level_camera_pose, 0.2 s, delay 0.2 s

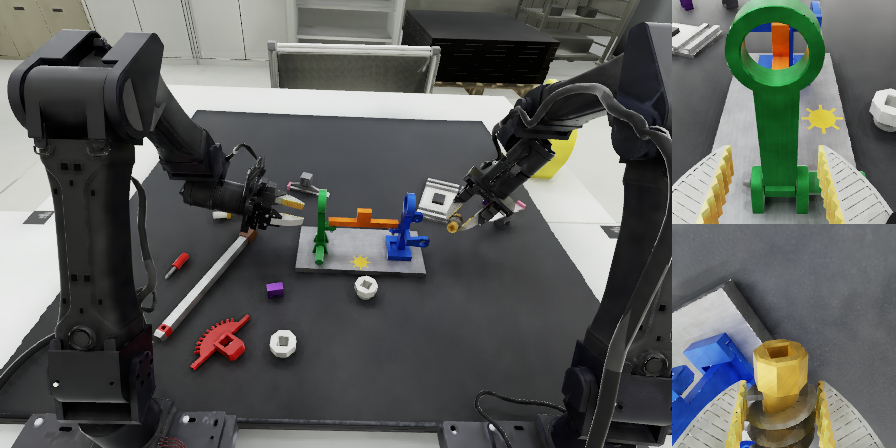R 253 440 530, -49 87 0, 73 42 -54, 27. L -58 421 517, 96 26 1, 0 1 -100, 35. Camera 522, 2 65 76, 100 -4 0
R563610383451587500573542446027 L485605379596526501500501400035

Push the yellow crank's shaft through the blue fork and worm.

R557609380429570498568568470000 L485605379596526501500502400036
